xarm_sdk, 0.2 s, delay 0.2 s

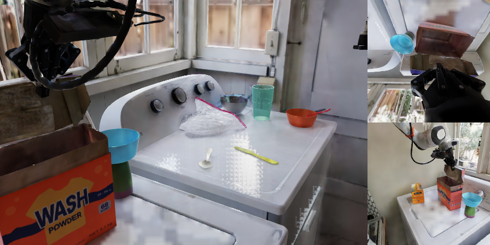R 648 167 316, 39 1 -92, -6 100 -2, 0. Camera 92 458 462, 58 -74 -34, -78 -62 0
arm.set_servo_cartesian([648.5, 166.9, 316.3, -179.0, 23.0, -176.0])
arm.set_gripper_position(0)

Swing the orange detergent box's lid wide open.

arm.set_servo_cartesian([687.9, 172.2, 309.2, -179.7, 19.7, -179.7])
arm.set_gripper_position(2)
